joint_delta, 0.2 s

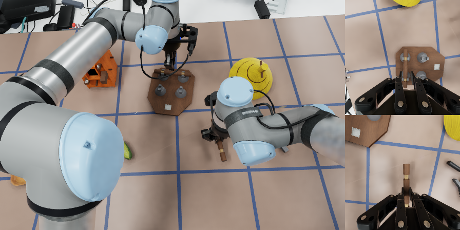R joints 102 -78 125 -137 -91 4, 413 -148 51, -2 0 -100, 13 -99 0, 18. L joints -108 -138 -59 -72 90 82, 714 5 92, 0 -1 -100, -98 18 0, 29. Camera 166 -19 798, 42 4 -91, -3 -100 -5

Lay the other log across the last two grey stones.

R500492497507500500483 L500500500500500500501
